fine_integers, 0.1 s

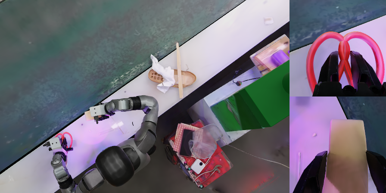R 256 -9 85, 25 64 -72, 93 -36 0, 50. L 255 204 48, 61 -32 -73, -42 -91 5, 15. Camera 9 -138 1468, 13 -9 -99, -59 -81 0
25644,-923,8463,-21307,-14537,-8537,4955,25517,20446,4845,26911,-5636,10454,1460

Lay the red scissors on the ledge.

26174,1720,7578,-20642,-15472,-8254,2998,26487,23032,5550,27384,-4346,11207,0
